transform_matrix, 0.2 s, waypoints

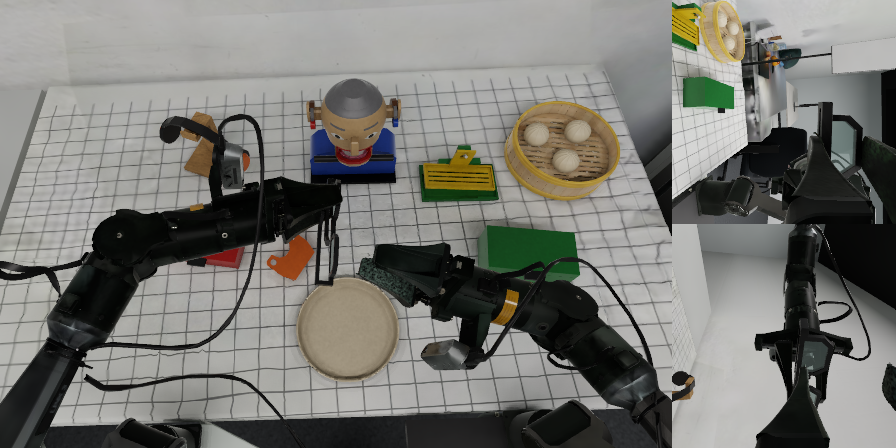R 176 -35 396, 25 94 23, -14 -20 97, 58. L 258 18 397, 28 -94 -18, -9 -21 97, 31. Camera 4 3 857, 44 1 -90, -3 -100 -3
right matrix: -0.958 -0.139 0.252 0.176 0.276 -0.197 0.941 -0.035 -0.081 0.970 0.227 0.396; gripper: 0.058
left matrix: 0.955 -0.087 0.284 0.258 0.261 -0.209 -0.942 0.018 0.141 0.974 -0.177 0.397; gripper: 0.031

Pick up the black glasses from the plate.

right matrix: -0.959 -0.139 0.247 0.176 0.271 -0.197 0.942 -0.035 -0.083 0.970 0.227 0.397
left matrix: 0.944 -0.119 0.308 0.259 0.282 -0.197 -0.939 0.020 0.172 0.973 -0.153 0.411; gripper: 0.025
